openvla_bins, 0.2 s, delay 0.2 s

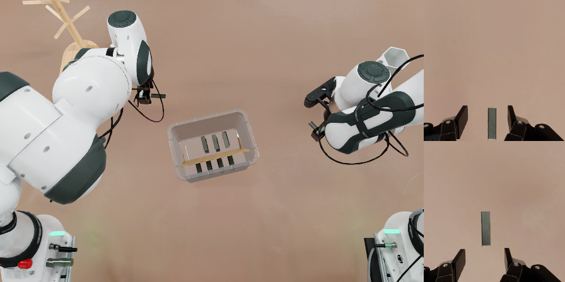R 356 -26 1087, 0 36 93, 80 -56 22, 55. L -210 -158 1147, 1 38 93, 7 -92 38, 56. Camera 1037, -1 -36 -93

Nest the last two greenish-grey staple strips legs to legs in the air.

128 128 128 128 128 128 162 128 128 129 128 128 128 162
